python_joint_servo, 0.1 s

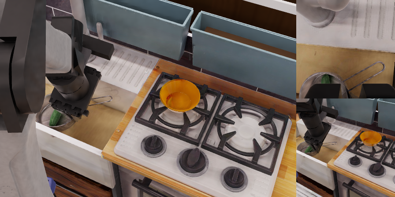R joints 26 105 49 -11 1 21, 289 158 -42, 34 15 -93, 11 -99 -12, 5. Camera -44 -174 613, 54 26 -80, 43 -90 0
arm.servo_j([0.459, 1.841, 0.852, -0.197, 0.013, 0.374])
arm.gripper.move(0.005)

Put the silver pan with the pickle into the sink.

arm.servo_j([0.483, 1.905, 0.823, -0.070, 0.033, 0.411])
arm.gripper.move(0.000)
